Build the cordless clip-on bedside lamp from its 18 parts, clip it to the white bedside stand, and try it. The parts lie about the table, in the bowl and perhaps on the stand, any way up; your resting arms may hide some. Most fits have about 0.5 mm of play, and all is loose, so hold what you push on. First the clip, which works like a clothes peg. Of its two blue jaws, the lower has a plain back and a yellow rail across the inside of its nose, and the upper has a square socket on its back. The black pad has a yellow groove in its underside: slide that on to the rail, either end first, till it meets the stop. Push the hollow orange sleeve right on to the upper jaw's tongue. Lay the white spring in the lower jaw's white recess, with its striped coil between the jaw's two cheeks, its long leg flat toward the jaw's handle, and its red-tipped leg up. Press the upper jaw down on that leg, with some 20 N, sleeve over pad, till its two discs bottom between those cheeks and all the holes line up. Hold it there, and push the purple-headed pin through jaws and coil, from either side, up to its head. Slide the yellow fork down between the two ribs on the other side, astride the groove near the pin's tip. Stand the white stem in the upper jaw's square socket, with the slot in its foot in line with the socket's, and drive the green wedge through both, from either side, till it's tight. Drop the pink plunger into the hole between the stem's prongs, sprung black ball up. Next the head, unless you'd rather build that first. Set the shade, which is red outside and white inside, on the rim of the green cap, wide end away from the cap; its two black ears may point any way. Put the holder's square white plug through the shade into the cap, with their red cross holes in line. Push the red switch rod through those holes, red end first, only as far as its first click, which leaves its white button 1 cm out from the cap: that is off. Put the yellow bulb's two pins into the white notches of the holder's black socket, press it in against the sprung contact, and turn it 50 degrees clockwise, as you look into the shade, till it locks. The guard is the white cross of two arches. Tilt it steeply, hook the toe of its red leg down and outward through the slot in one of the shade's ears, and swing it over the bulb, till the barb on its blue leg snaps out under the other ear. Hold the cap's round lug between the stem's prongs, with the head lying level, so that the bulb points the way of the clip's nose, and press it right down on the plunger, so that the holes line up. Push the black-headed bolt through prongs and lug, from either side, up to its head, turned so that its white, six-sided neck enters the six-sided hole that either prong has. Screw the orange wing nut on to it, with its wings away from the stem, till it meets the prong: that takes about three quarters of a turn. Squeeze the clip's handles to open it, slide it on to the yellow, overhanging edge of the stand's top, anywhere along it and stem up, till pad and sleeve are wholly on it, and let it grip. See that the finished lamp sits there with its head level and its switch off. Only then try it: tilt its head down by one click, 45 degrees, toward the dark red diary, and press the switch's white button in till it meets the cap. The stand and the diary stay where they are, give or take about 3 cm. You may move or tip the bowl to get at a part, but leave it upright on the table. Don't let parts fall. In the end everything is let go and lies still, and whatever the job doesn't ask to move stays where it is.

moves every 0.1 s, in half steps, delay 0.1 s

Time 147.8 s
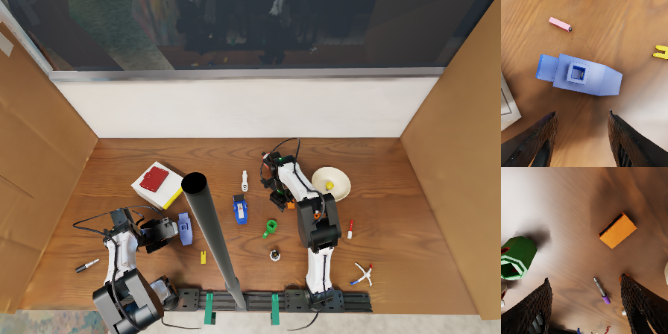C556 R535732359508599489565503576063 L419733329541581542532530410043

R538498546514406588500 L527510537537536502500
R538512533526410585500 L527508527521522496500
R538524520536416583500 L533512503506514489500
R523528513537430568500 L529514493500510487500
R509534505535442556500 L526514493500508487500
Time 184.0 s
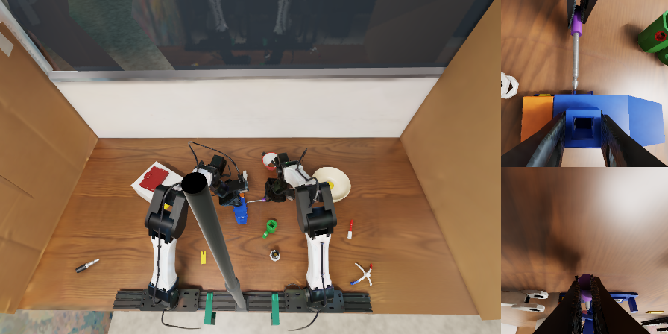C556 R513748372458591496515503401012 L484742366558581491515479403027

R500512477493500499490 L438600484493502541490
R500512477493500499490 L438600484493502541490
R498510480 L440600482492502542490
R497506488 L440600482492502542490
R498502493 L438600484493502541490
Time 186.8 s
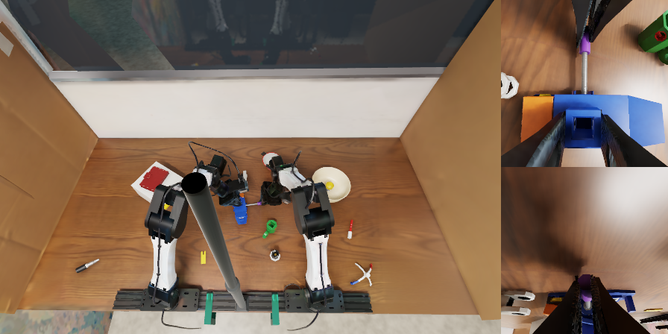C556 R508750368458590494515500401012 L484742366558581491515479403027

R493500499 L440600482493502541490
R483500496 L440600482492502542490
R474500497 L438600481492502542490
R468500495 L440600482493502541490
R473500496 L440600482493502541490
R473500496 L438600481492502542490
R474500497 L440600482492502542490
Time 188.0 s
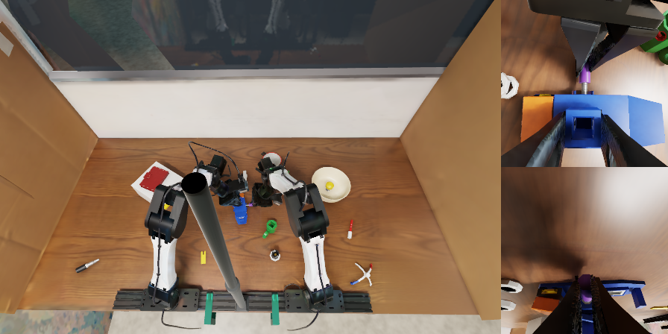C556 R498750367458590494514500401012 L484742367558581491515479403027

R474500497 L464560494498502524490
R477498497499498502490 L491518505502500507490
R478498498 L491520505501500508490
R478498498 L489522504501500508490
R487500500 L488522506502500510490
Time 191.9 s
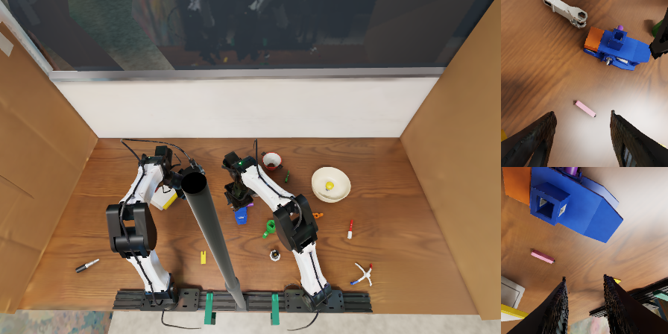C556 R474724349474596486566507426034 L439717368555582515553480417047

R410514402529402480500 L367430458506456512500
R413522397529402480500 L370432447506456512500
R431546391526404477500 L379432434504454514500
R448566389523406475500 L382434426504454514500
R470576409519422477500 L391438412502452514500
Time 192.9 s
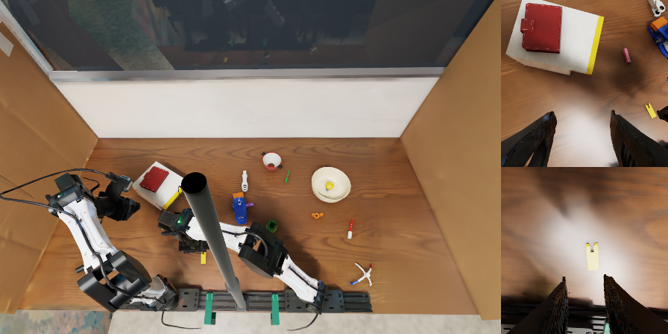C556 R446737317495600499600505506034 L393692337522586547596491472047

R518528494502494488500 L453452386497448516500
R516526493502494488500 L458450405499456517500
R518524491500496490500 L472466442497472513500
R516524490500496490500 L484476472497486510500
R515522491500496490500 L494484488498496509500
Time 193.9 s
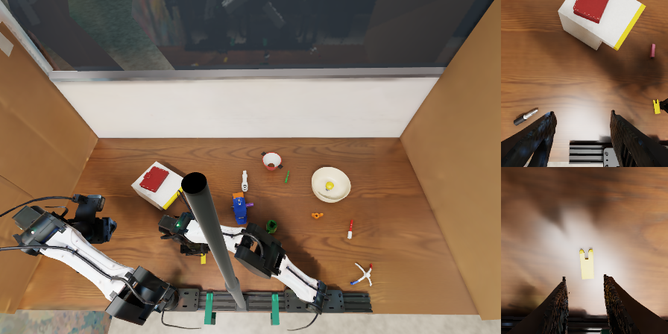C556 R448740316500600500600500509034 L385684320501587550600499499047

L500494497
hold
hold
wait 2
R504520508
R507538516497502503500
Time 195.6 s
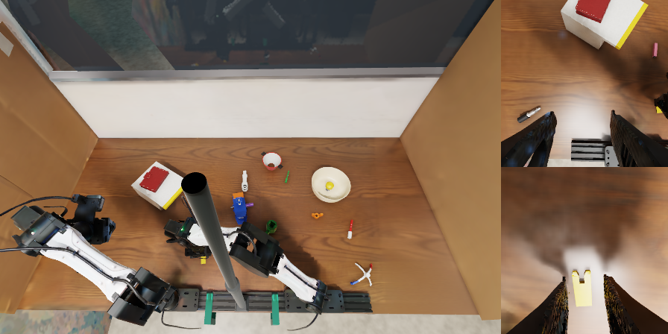C556 R450752316501600500600499509034 L385683319500587549600500500047

R495518491
R495514493
R495508493
R495506496
R495506496
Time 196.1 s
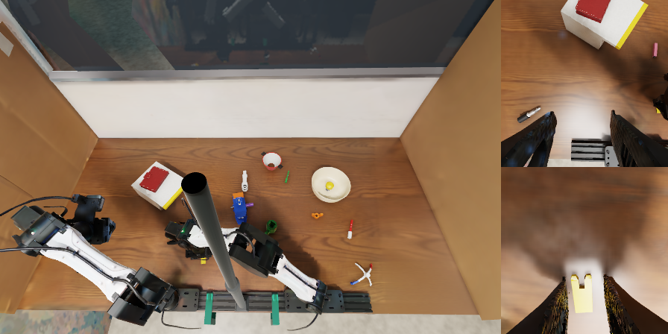C556 R450753316501600500599499510034 L385683319500587549600500500047

R495506496
R497504497
R497504497
R497502497
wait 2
R497502497500500500465
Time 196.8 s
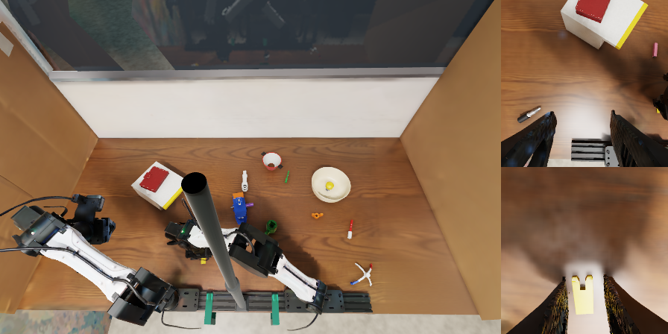C556 R449754315501600500599499510034 L385683319500587549600500499047

R498502499500500500465
R504502501500500497484
R504502501500502497484
R503502503501502498484
hold
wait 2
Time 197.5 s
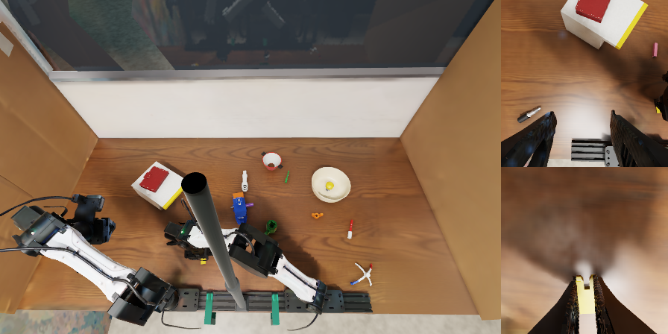C556 R448754315499600500600501510017 L385683319500587549600500499047

hold
R488446506502500507490 L511508534507514503500
R472390509504500514490 L522514569514528508500
R469378526504504521490 L548530603521542509495
R463378542505510529490 L573546617522550502495
R496406553489526530490 L595550615522552498500
R518424571475540534490 L607548606522552495500
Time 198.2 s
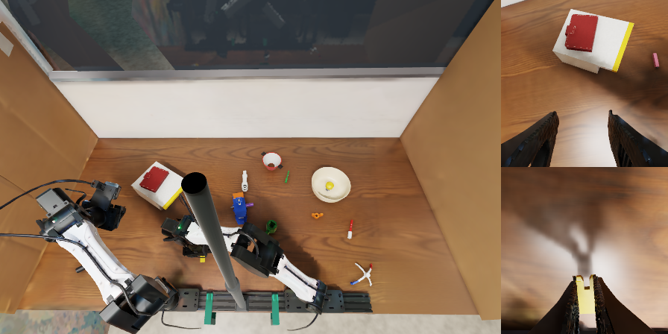C556 R450746317501600497600500506017 L392686340506578563595515472043

R532408600461560548490 L624546592521550493500
R541392612450570560490 L634544579519550492500
R545374613449572570490 L645542560519550489500
R543364606451570574490 L649542548519550489500
R546354593457562576490 L655542527517550488500
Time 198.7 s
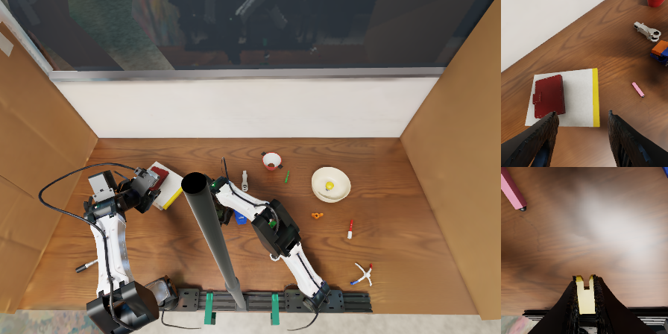C556 R464735343468592477587519455017 L418691359531564570577526442043

R549348586463556578490 L658542514516550487500
R559342580470552579490 L660540495513550484500
R567340577474548577490 L660538482513552484500
R558360559479538568490 L656538466510550485500
R545380543484528559490 L650538454508550486500
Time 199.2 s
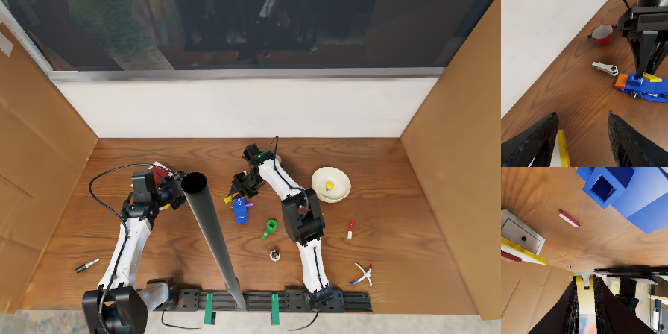C556 R480718364428566481550531419017 L451695361560549563552535423043

R516406518493514543490 L620542456500540487500
R499422502501504531490 L593544461496530489500
R492434494507500521490 L561528488498514493500
R495442496509500518490 L545516508498506496500
R497444497509500515490 L524516512
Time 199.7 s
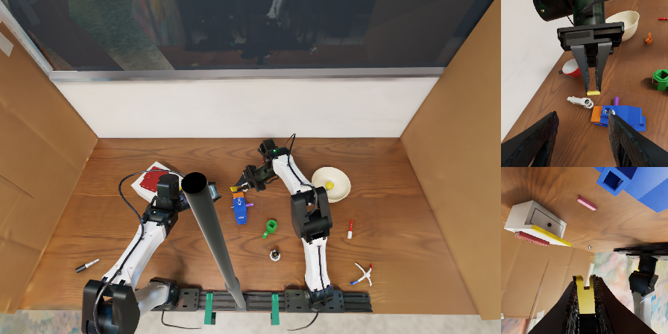C556 R482713366419555482540531414017 L469696357575541553538539416043

R498446496510500513490 L512518510496496499500
R500452497510500510490 L508512506
R501464498508500506490 L507514503
R503484500 L507518501494498501500
L507516501494498501500
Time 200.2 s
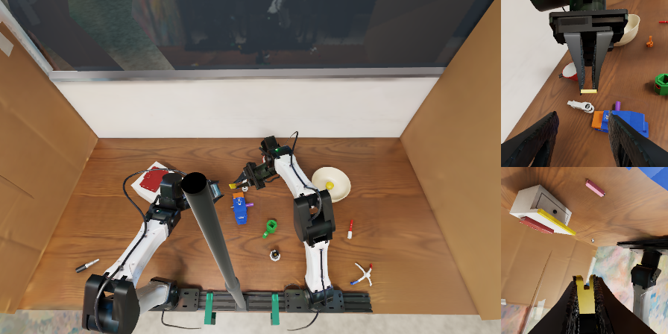C556 R482705366416551484538537415016 L470696358575540553538539417043

R502504501 L504518501494498501500
R502504501 L502514501
R500504500 L498512499
R500504500 L500510497
L500508497
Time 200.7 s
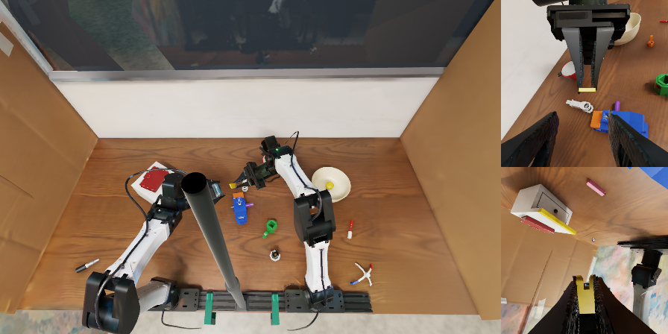C556 R482705366415551484538537415016 L471698359574541553539538416043

L501504498
hold
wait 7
L510526498496502499500
L517548495493502499500
L515554494488502498500
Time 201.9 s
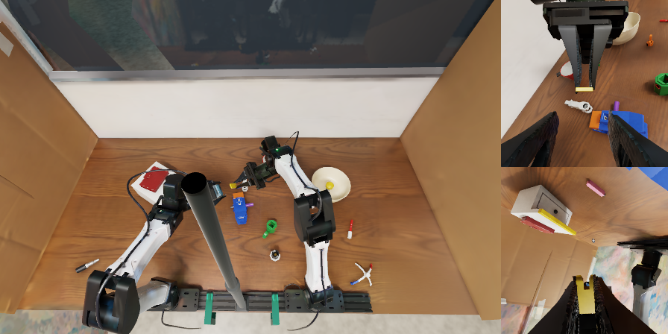C556 R482705366416551484538537415016 L472700358575541552539538416043

L522516515497498497500
L529474534508498496500
L526470534508498496500
L519470533508496496500
L514476527507496498500
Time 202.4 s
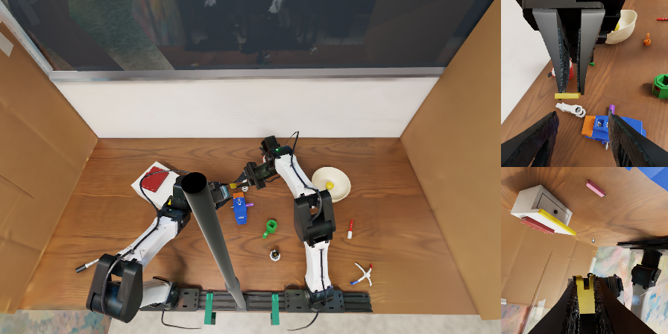C556 R482706366416551484538537415016 L477705361576541551538536415043

L515482523
L511478522506498499500
L506476518506498499500
L503472515507498498500
L503472515507498498500
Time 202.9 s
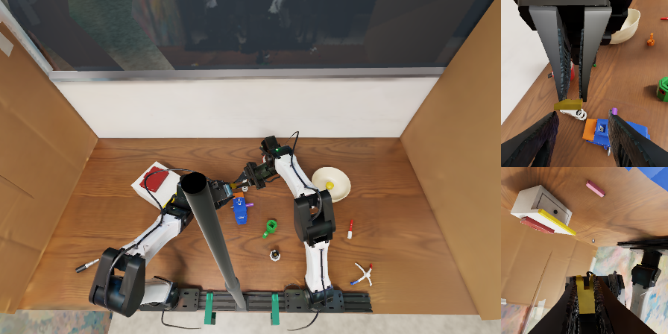C556 R482706366416551484538537415016 L479706362575542551538536415043

L503472515507498498500
L503474512507500498500
L502478510
L501488506
L500492503
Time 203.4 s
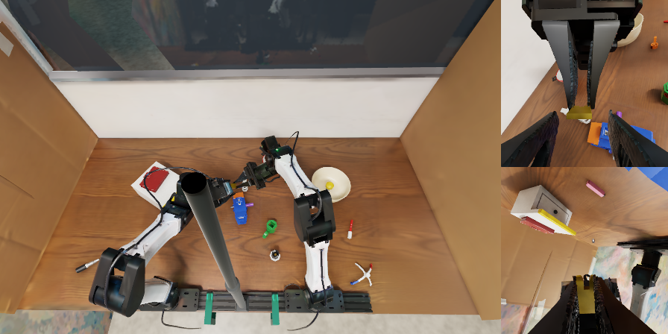C556 R482706366416551484538537415016 L479703364575540553539538416043

hold
hold
hold
hold
L500500500500500500460
L500500500500500500460
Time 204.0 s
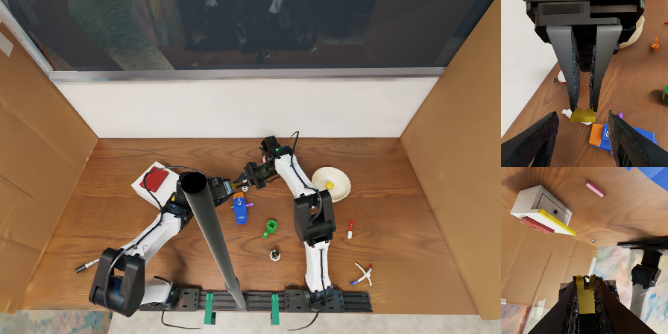C556 R482706366416551484538537415016 L479703364575539553539538416031

L500500500500500500482
L500500500500500500483
L500500500500500500483
L500500500500500500483
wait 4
R500500500500500500518
R500500500500500500518
R500500500500500500514
hold
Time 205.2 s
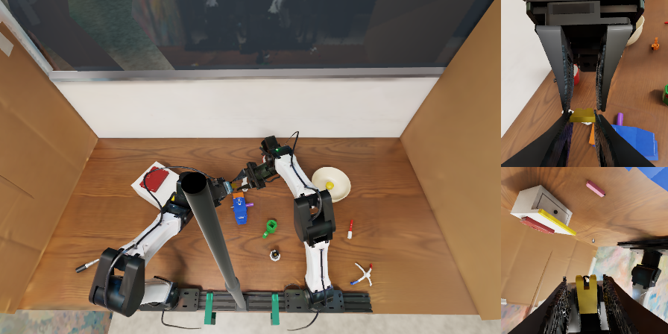C556 R482706366416551484538536415033 L479703364575539553539538416018

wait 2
R524482512502500501500
R548464523504498501500
R566446533517498498500
R574438536531496497500
R558448501541486484500 L488506506491498508490
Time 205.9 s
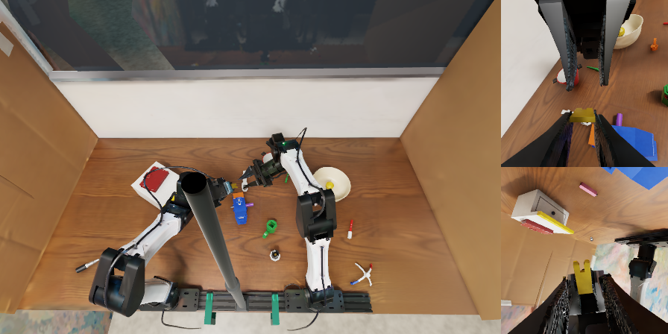C556 R491700366417553483538532413033 L479703364576539552539538416018

R541460474548478475500 L477512510483498517490
R536470462568472460500 L484530507473506530490
R538468456584470450500 L487546507468512536490
R530492450593468439500 L492578507464518545490
R526520449592470430500 L492602507461522548490
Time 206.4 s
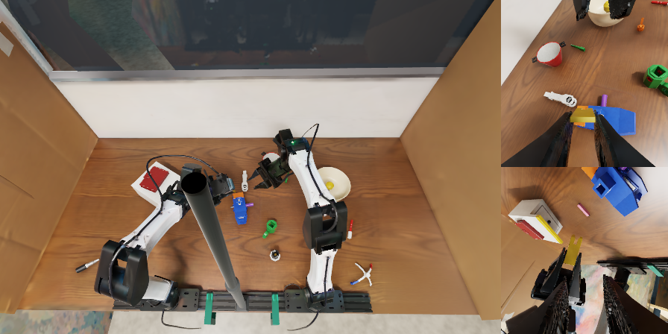C556 R497696360433574498559552438033 L477711363568565534530519406018

R519552451590474423500 L491620508462520547490
R515570456589478420500 L491626505467520545490
R507590459589482420500 L488596503479516529490
R502600463591486419500 L483562505489512517490
R495620468588490419500 L486526502497508507490
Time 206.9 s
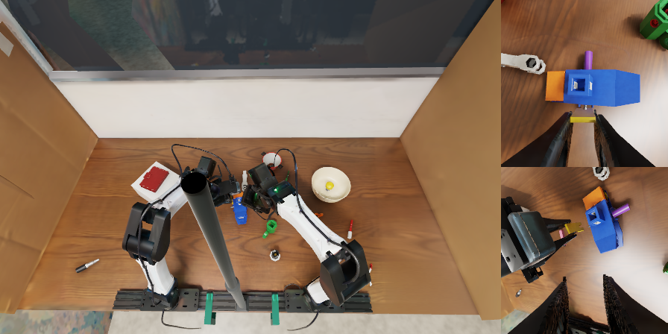C556 R490712346462585537589545488033 L475733364551585509518500402018

R493632474585492420500 L493510499499506504490
R489628481580498426500 L494508498
R486626486574500431500 L494508495
R490592500563506448500 L494510495
R493560512553508460500 L494510495
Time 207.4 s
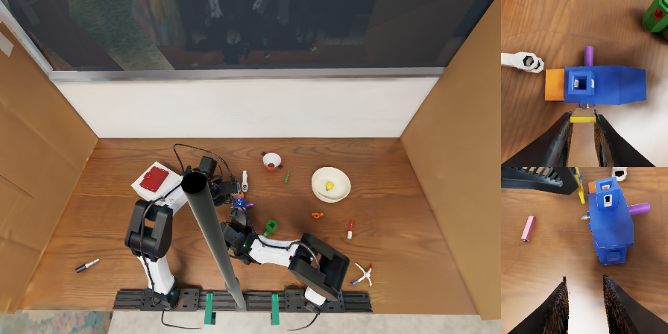C556 R478742337484569571599508514033 L475733364550586509516501401018

R505518519537510476500 L495508496
R512496517525510484500 L497504497
R510480516516508493500
R506484512511506496500
R502486510510504498500
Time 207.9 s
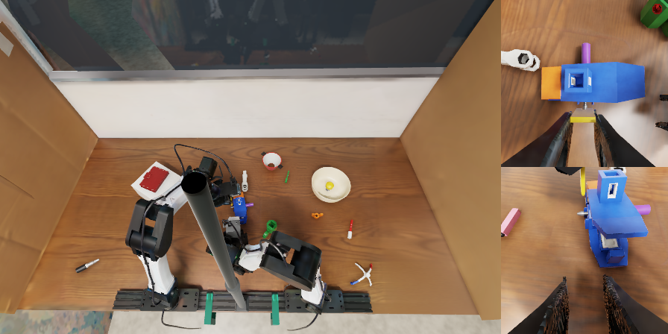C556 R479746339492560579599497512033 L475734364550586508515500401018

R501488508510504498500
R501490506507502498500
R499494504
R496496502
R494498501
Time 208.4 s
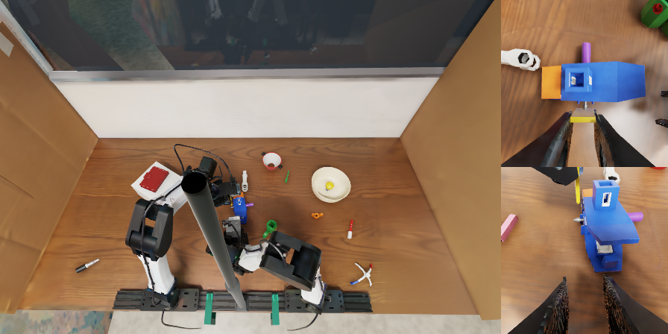C556 R480744340495557582599495510033 L475734364550586508516500401018

R494498501
R494498501
R494496501
R496496502
R494496501
R496498502
R496498502
R496498502
R496498502
hold
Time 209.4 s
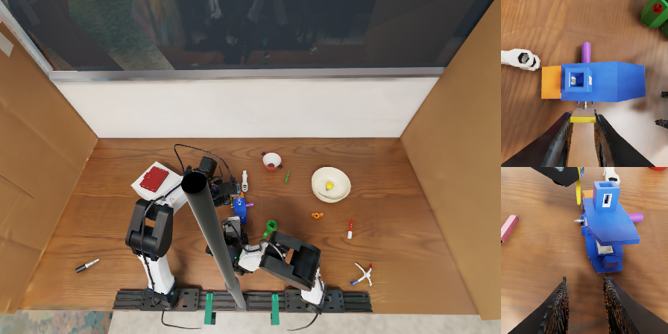C556 R479744340494557582599495510033 L475734364550586508516500401018

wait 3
L499514502502500501490
L497524503
L496532505504500501490
L494534498
L496530492
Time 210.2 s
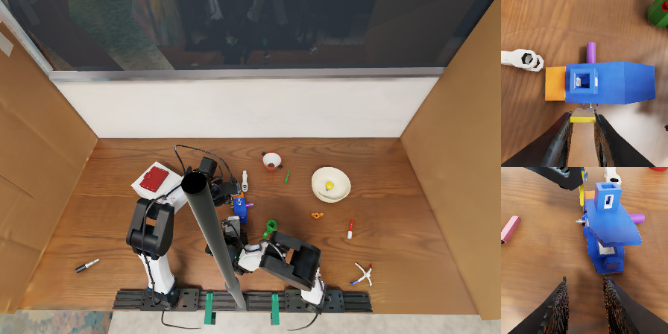C556 R479744340494557582599495510033 L475737365550586510516502401018

L503526490
L506526489
L510526488497502500490
L511526486
L508520486
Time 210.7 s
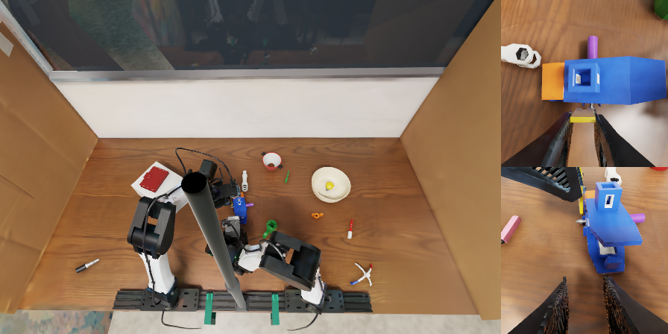C556 R479744340494557582599495510033 L474739366550586511516503401018

L507514488
L507512488
L507512488
L509512489
L509510489
L509508489
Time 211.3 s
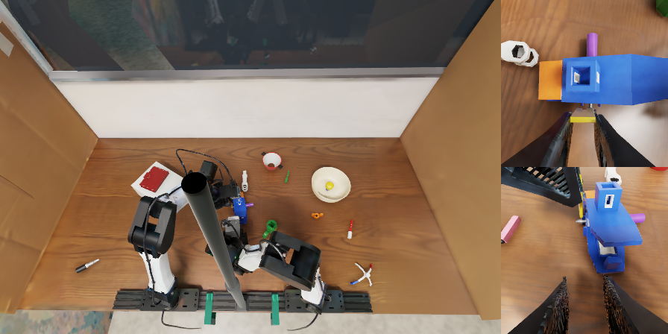C556 R479744340494557582599495510033 L475741365550586510516502401018

L506506492
L503504497
hold
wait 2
L500506500
L498512499
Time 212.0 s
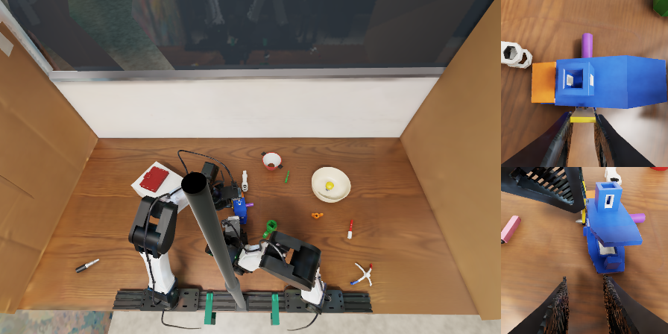C556 R479744340494557582599495510033 L475742364550586510516502401018

L500516497
L500516497500502500490
L500510497
L498506499
hold
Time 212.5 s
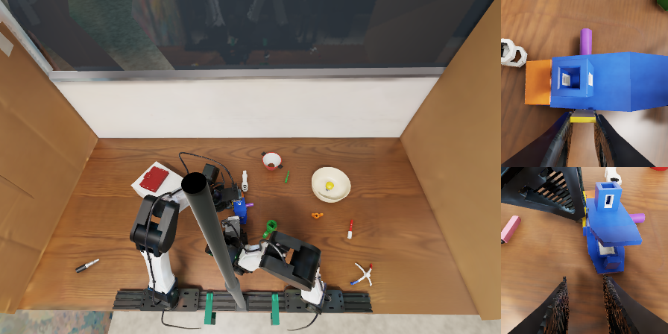C556 R479744340494557582599495510033 L475744364550586509516502401018

hold
L500506500
L497510500
L497514497499500502490
L494512495497500503490
L494510495
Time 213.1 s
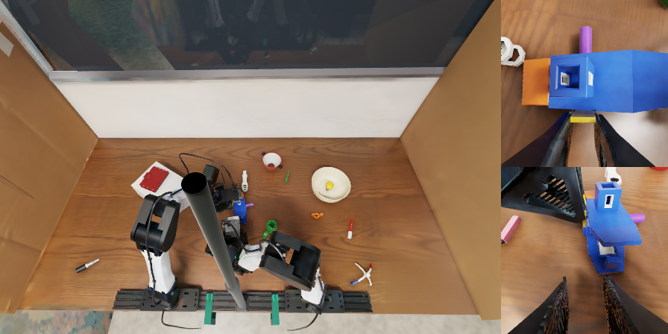C556 R479744340494557582599495510033 L475745364550586509516502401018

L494510495
L494510495
L494510495
L494510495
L494510495
L494510495
L494510495
L494510495
L494508495
L497506497
L497502500502500501490
L499500502
L499498502
L499498502502500501515
L499498502502500501515
L499498502502500501512
L503490505
L507486508
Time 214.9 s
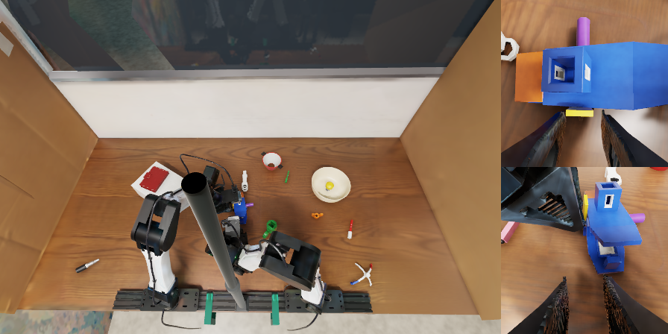C556 R479744340494557582599495510033 L475747363548587509516501401031

L507486508
L488436524512498494500
L472386539519498492500
R504462514496502502500 L444374519514482496500
R507422529493504505500 L423378503510466500500
R499372546488504511500 L403388474500444503500
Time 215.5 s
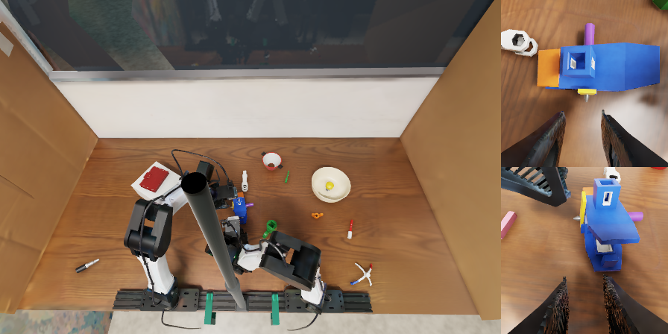C556 R481743340498561579599490510033 L468733363547587513522503402031

R489336558486504517500 L387398458493426505500
R485346567476502514510 L376400447493412505500
R484368572467502509510 L375402438495404506500
R484398577461500510505 L376414421496400505500
R477422579460500511500 L378424412497396503500
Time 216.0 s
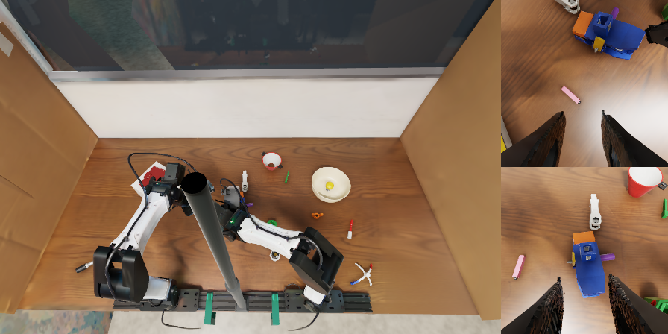C556 R481713355502574567600493504042 L446713350533590530566502425031

R479464581456498511500 L397448415494404501500
R476486581456498511500 L418468424496416499500
R479518578456498511500 L448490453496442499500
R480538573458498510500 L468498477496464499500
R481570565461498510500 L481502492497480500500
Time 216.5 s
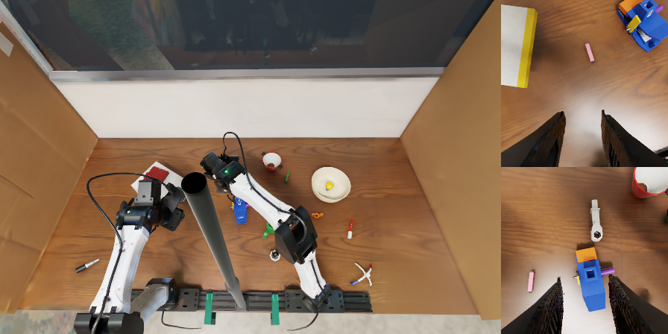C556 R480710373504590542600495501042 L432705337517590540592501460031

R482590560464500510500 L485504493497488500500
R486610550467500509500 L487502494497490500500
R489622545471500507500 L488502496497492500500
R490606525478496505500 L491500495499494502500
R488586511485494506500 L494500498
